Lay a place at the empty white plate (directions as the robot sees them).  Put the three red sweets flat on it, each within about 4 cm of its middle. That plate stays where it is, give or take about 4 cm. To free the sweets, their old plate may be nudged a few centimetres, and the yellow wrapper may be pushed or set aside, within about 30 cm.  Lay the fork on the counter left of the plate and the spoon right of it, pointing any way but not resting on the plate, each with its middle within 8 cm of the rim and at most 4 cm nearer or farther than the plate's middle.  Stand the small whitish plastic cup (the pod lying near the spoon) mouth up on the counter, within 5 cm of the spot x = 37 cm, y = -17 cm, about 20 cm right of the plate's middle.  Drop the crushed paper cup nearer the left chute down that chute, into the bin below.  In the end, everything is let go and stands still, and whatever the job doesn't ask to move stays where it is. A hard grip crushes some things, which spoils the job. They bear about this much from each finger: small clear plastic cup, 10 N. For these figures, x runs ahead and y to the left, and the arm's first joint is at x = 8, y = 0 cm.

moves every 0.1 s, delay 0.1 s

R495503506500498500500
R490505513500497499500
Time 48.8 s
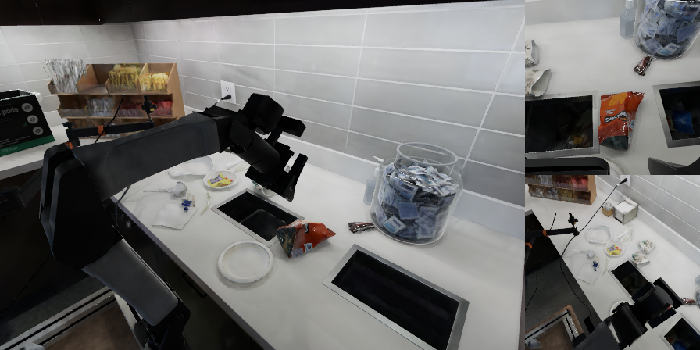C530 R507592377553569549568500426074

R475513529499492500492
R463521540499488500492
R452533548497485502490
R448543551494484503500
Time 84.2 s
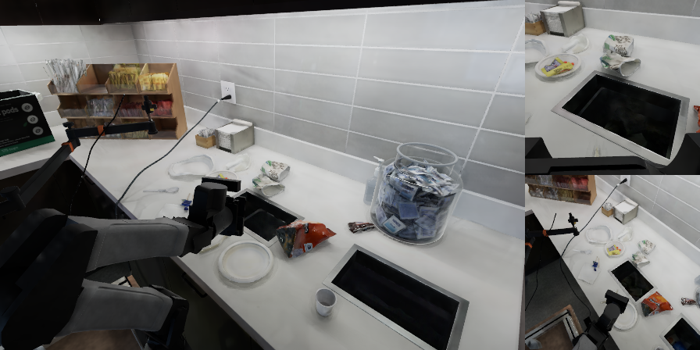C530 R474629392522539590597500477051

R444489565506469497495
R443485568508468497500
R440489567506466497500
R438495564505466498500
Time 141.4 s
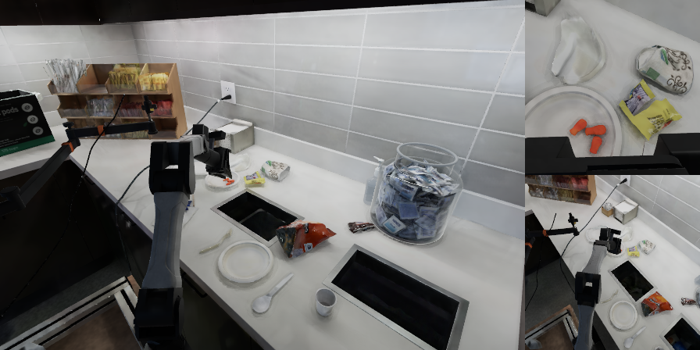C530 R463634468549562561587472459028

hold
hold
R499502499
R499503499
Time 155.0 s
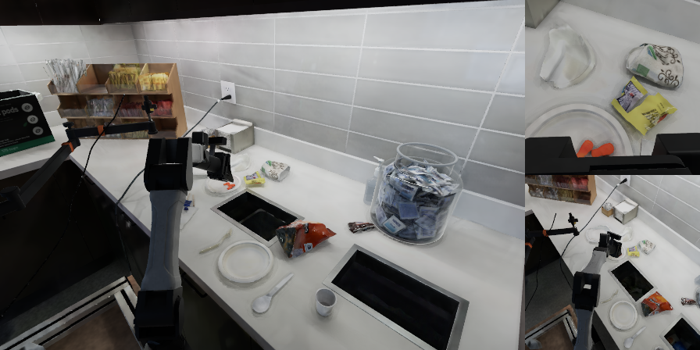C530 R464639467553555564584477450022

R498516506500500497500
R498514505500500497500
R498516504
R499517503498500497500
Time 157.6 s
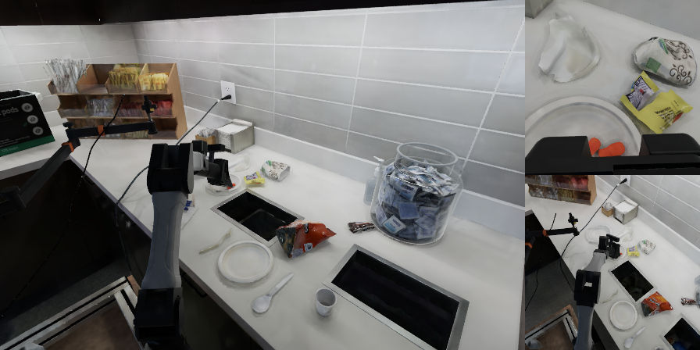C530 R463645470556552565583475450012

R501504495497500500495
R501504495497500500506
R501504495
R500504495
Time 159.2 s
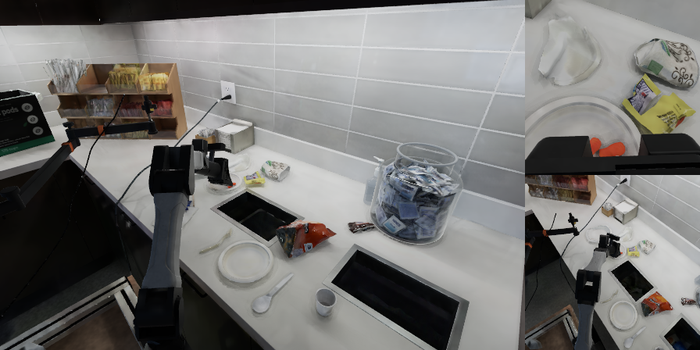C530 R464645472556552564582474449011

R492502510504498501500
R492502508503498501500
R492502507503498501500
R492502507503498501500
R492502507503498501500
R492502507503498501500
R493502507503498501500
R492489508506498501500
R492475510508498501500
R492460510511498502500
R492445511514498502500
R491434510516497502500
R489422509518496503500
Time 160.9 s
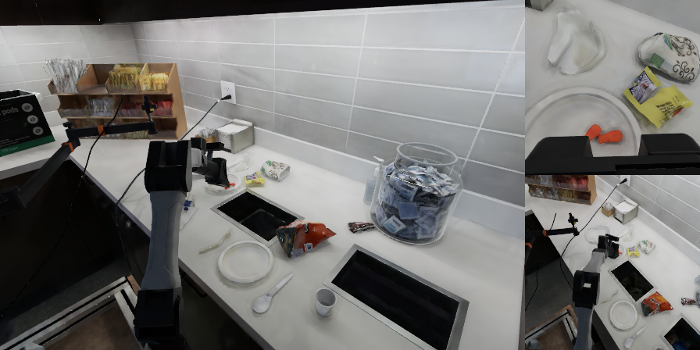C530 R461642465550557565586476455011

R472412480527485509500
R469418478526483509500
R473422472526483509500
R477424469527484508500
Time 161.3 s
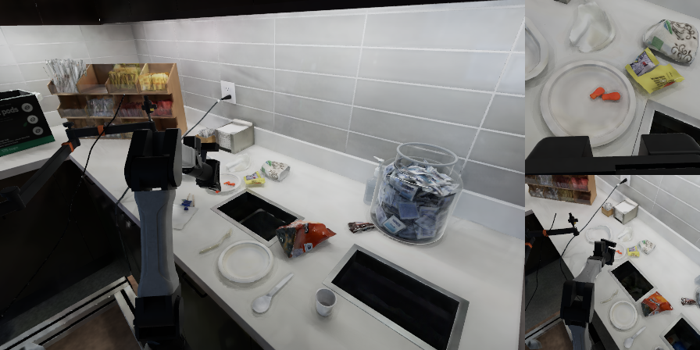C530 R454636448536563569593485466011

R491427464528488506500
R504430462529492504500
R523436464529498501500
R539442466529504499500
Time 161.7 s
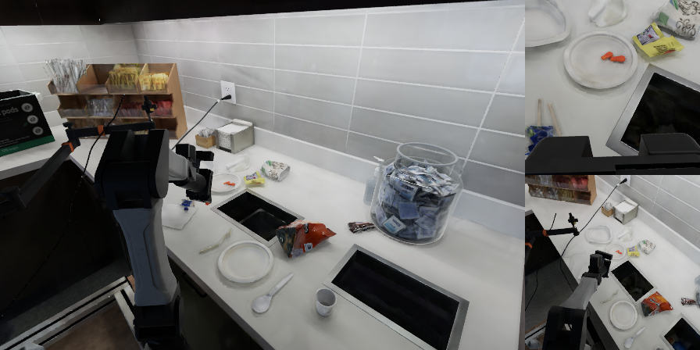C530 R451634425523565573597494476011

R552446470529508496500
R556448471528510494500
R558449473528510493500
R559449474528510491500
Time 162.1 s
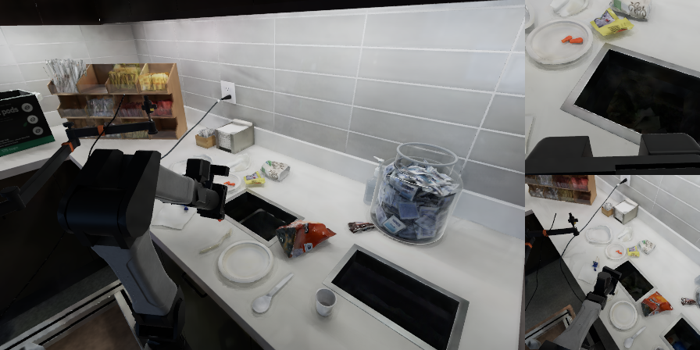C530 R466635405530562572593496465011

R560452473527509490500
R561456471525509488500
R552466474521508489500
R544474476518507489500
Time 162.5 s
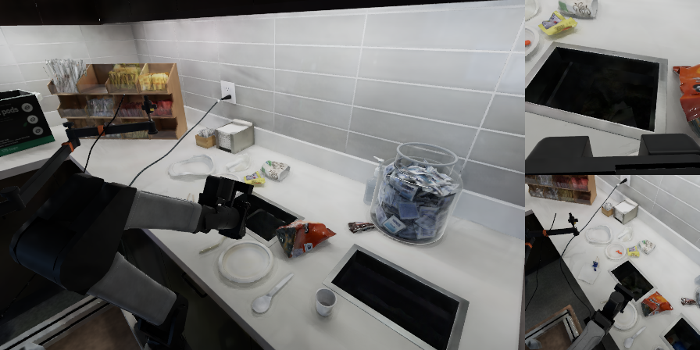C530 R483636387541559569586499449011

R525484486514503490500
R512490493511500490500
R505489501510498489500
R506487505511498489500
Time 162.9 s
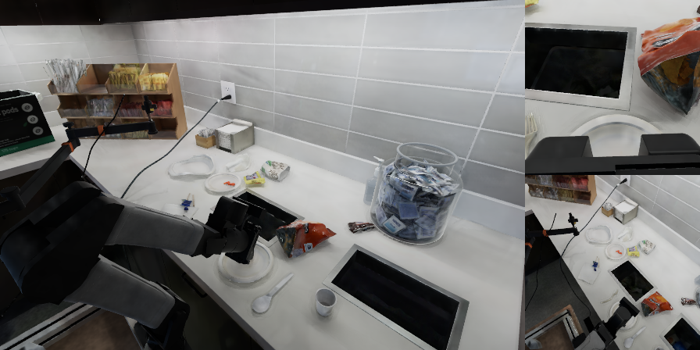C530 R487644375543563564582502443011

R504490503509498491500
R503494501507499493500
R502494501506498494500
R502493501505499494500
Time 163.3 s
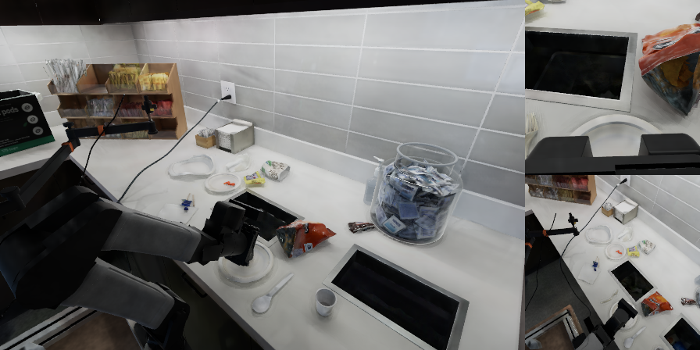C530 R487645376545559567583501444011

R502493501504499494514
R502493501504499495514
R503492501504499495510
R506492500504501494500
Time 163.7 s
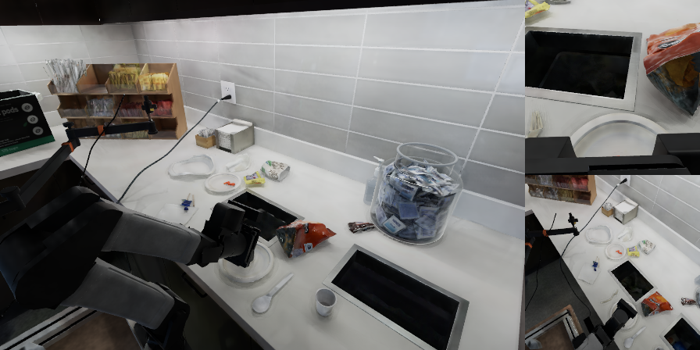C530 R486645376543559569584503446026

R506492500503501493500
R506492500503501494500
R506492500503501494500
R506492500503501495500
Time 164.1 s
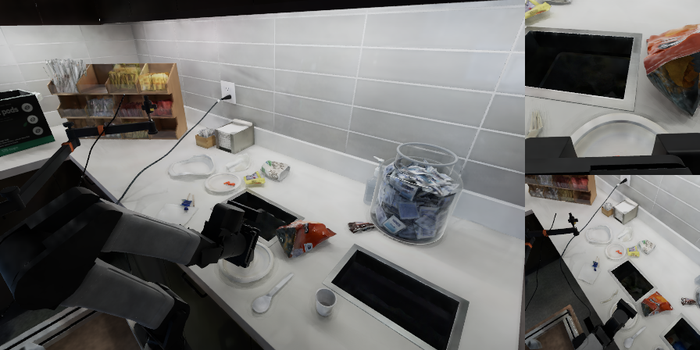C530 R486645376543558569584502446026

R505492500503501495500
R505492500503501495500
R505492500503501495500
R505492500503501495500
R505492500503501495500
R505492500503501495500
R508484504505502493500
R511476508506502492500
R516461518510501490500
R521446527513501488500
R516439543514494488500
R511432558516487488500
R496439575514476491500
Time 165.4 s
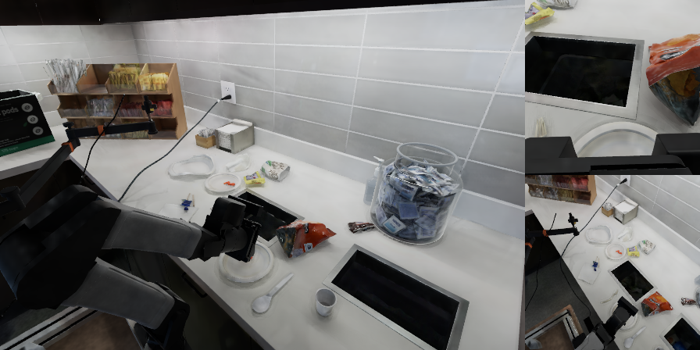C530 R487640382541557572586502450026

R482449584511467495500
R472457590509461497506
R468458590509458499506
R469457588509459499507
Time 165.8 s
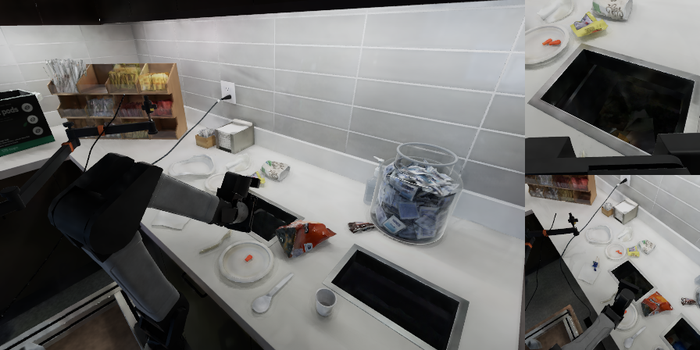C530 R481636400515560579597507476029

R470456585510460500500
R471458578510463500500
R472461571510466500500
R474464562509469500505
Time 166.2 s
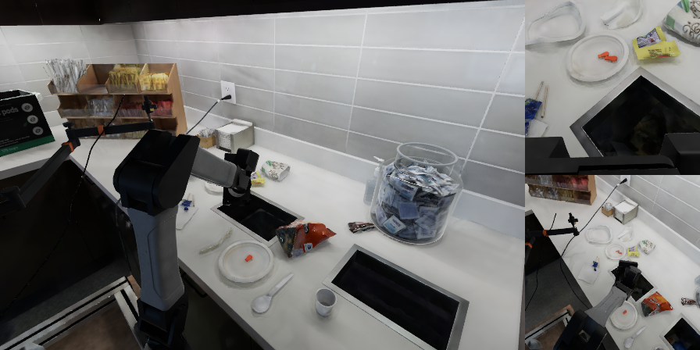C530 R473633424481561577598515513032

R475465558509471500505
R478466553509474499505
R480467549509476499500
R483469544509478499500
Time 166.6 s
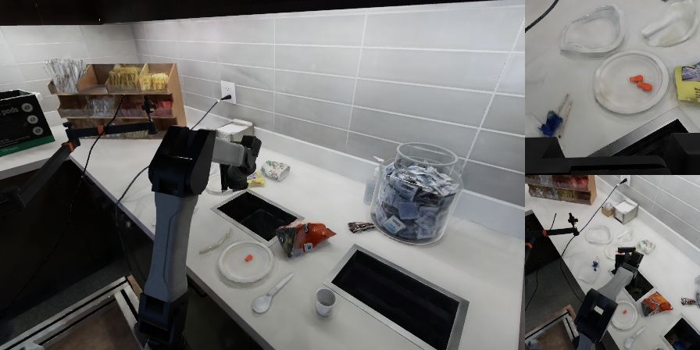C530 R467630440457560568590521538038

R485471541508480500500
R487477537508483499500
R489481534508485499500
R491488528508488499500
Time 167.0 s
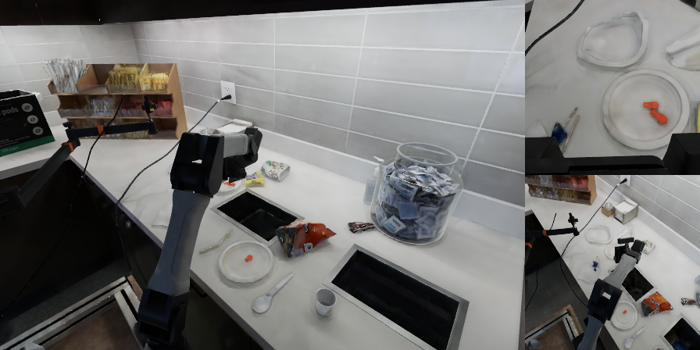C530 R463629451444559558581525553038

R494491525508491498500
R498494519508494498500
R500493518508496497500
R501487518510497497500
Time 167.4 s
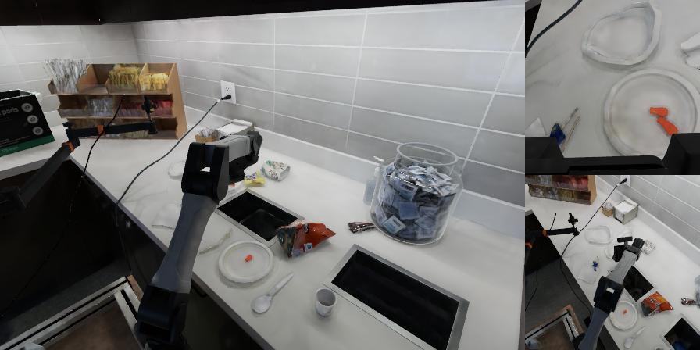C530 R461634454438560551576530557038

R502480520513498496500
R502475521514498495500
R503473522515498495500
R503473522515498495500
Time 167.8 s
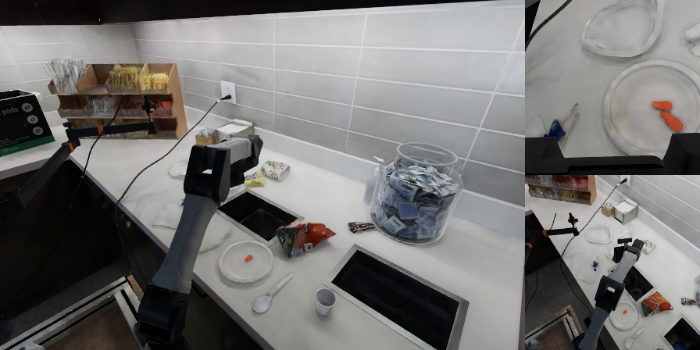C530 R460637453437560548575533557038

R504473522516499495500
R503475521515499495500
R503479518513499496500
R503480515511499496500
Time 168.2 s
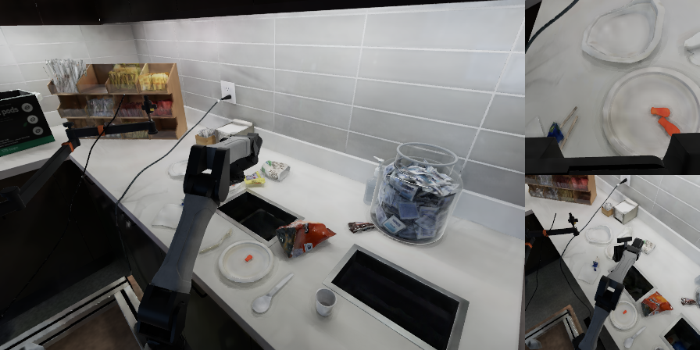C530 R460635455437559550575530559038

R504481512509500497500
R504482509507500498500
R503484506505501498500
R502486503504501499500
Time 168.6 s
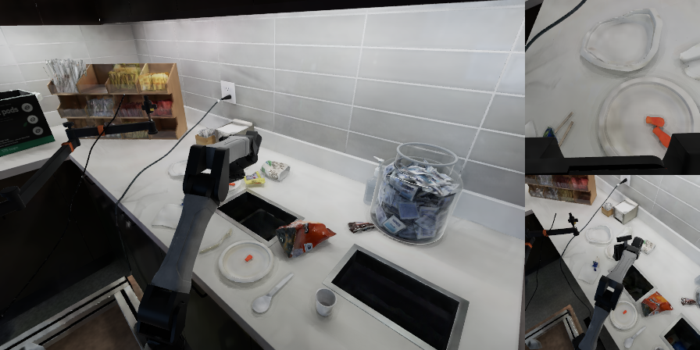C530 R461634458438557553575525561038

R502490501
R501497499
R500507496497500501500
R500513495495500501500
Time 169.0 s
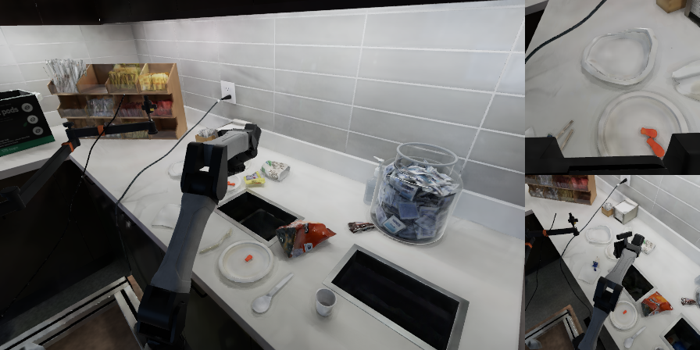C530 R462628460439555557576519563038

R500513495495500501500
R500513495495500501500
R500512495495500501500
R500512495495500501500
R500511496496500501500
R500510499
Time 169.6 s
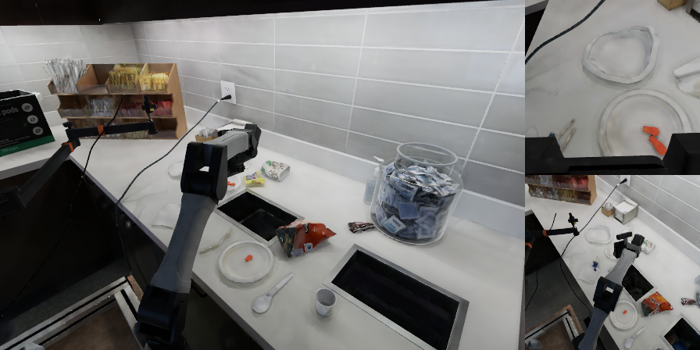C530 R461628459439556556575521562038

R500510500
R500508500
R500505500
hold
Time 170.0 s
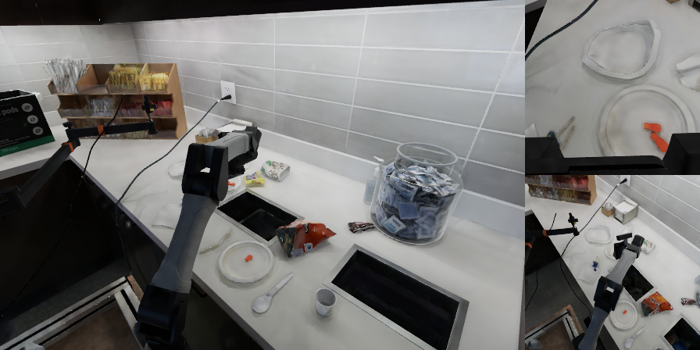C530 R461630458438556555575522562038

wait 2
R503501509505500497500
R506503518510500495500
R509506527514500492500
R511511533517500490500
R511516536518500488496
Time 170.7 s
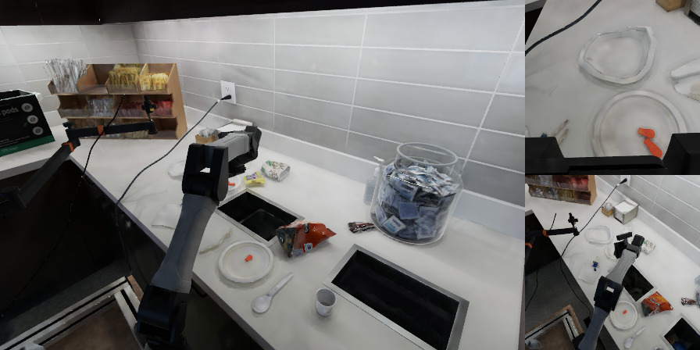C530 R463630463440554559576513564038

R510519536518499488500
R508521534516499489495
R506521532515499489500
R504521524510500492500
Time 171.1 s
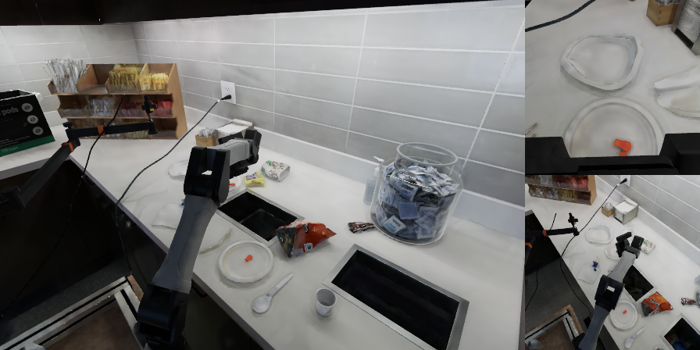C530 R466636471443551565575500566033

R502521516506500494500
R501520510503501497500
R500519507501501498500
R500519505
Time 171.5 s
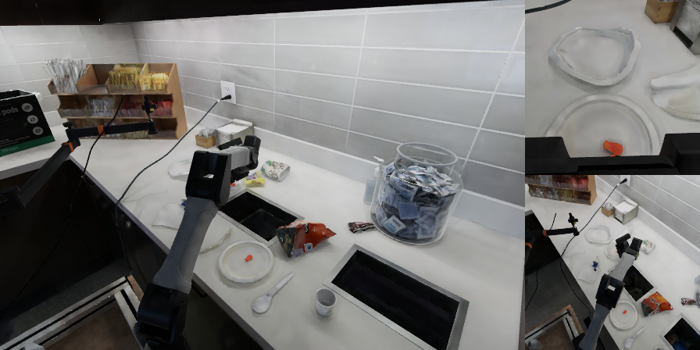C530 R466642474445550567575495566033

R499520504500501499500
R499516503
R499512503
R499509503
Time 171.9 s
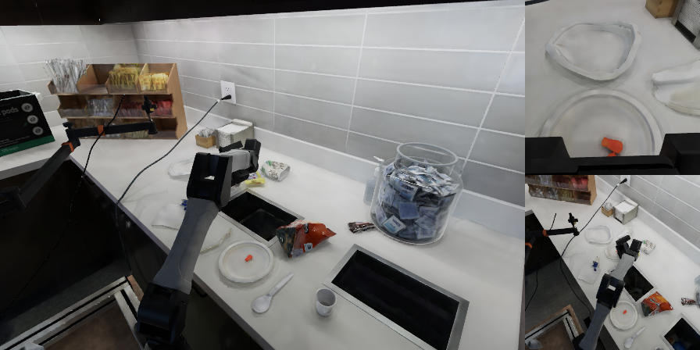C530 R466645474445550566575495566033

R499508503
R499508503
R499508502
R499507500
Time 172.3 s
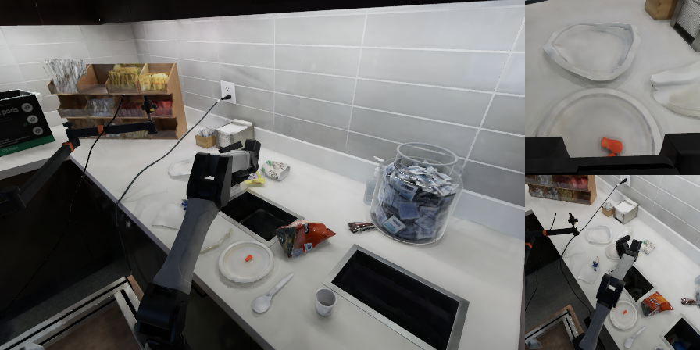C530 R466645475445549567575493566033

R499507499
R499507498497501500500
R499507497496500500500
R499506496497500500500
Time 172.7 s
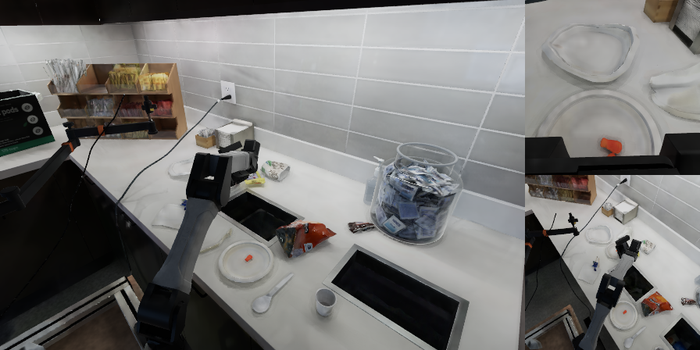C530 R466645476445549568575492566033

R499506496497500500500
R499506496497500500500
R499506496497500500500
R499506496497500500500
R499505496497500500495
R499505496497500501495
R499505496497500501492
R502504498498500500492
R501504498498500500492
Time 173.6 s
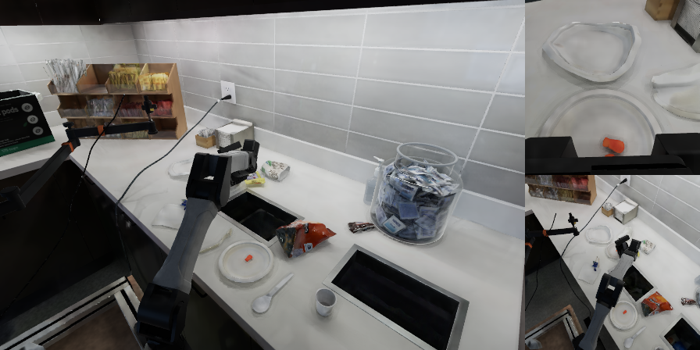C530 R465645475445550567574493566022

R502504499499501500492
R504504500500501500494
R503504499500501500495
R504503499500501500494
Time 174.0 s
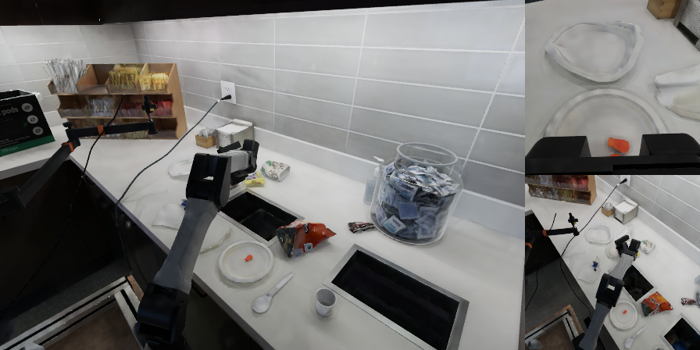C530 R465645475445550566574494567012

R504504499500501500495
R504503500500501500495
R504503500500501500506
R504503500
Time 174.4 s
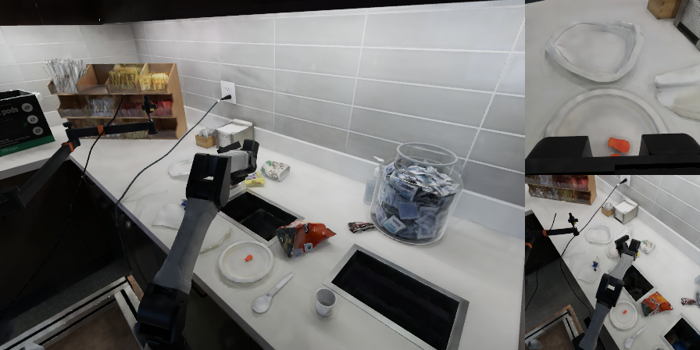C530 R465645475445550566574494567011

R504503500
R504503500
R503503500
R502503500
R501503500
R501503500
R502492504504500499500
R503480509508500498500
R504462510511500497500
R504444511514500496500
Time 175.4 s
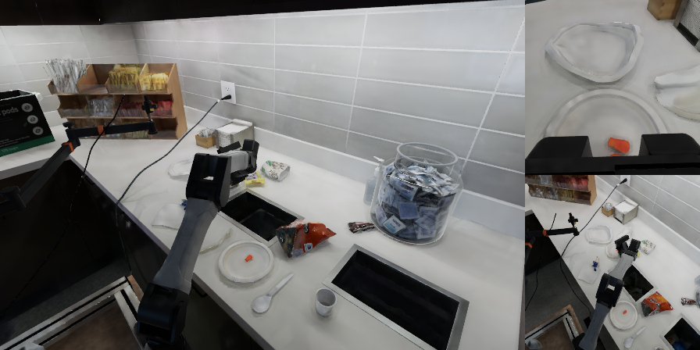C530 R465645476444550567574493567011

R504433511516501495500
R504422511518501495500
R503409509519502495500
R501397508522502495500
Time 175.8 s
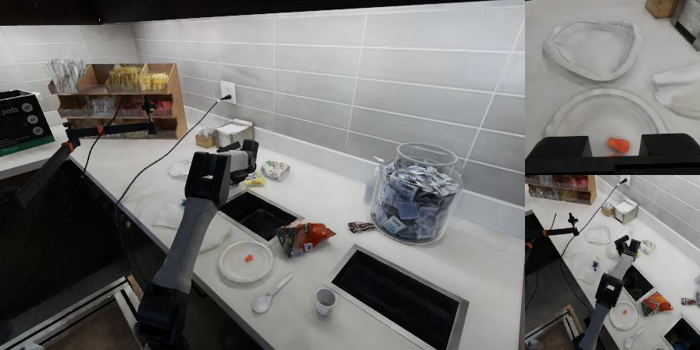C530 R466645475447551567575492565011

R495395500522503497500
R491394494522504498500
R485401486520505500500
R480410483519506501500
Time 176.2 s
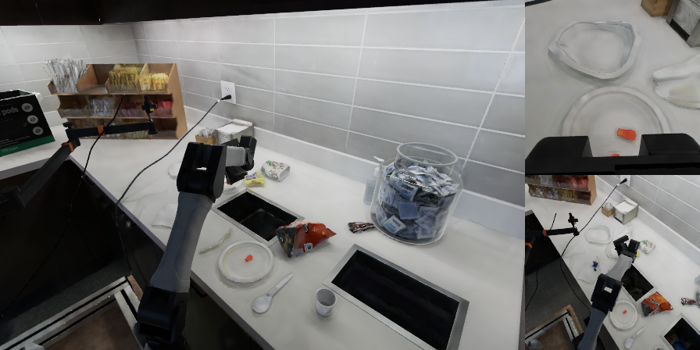C530 R465638466452554569579493560011

R475419477517508502500
R473423473515509503500
R476424469515511503500
R480424468516513503500
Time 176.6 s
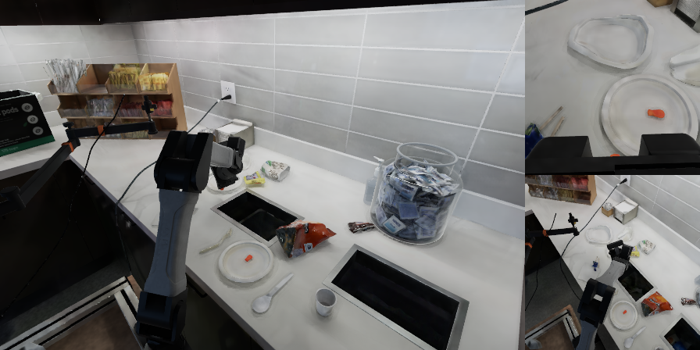C530 R458637451457558569584499554011

R489425465518516503500
R496428463519518503500
R508433460521522502500
R517437459521525501500
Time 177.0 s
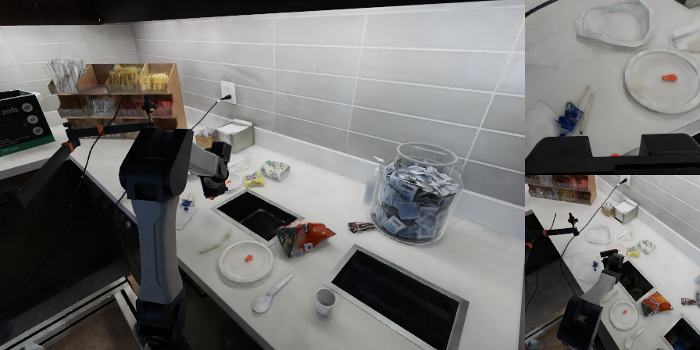C530 R453634431468561573592502539011

R531442458523528499500
R541445459523529498500
R552449460524531497500
R556452460523531496500
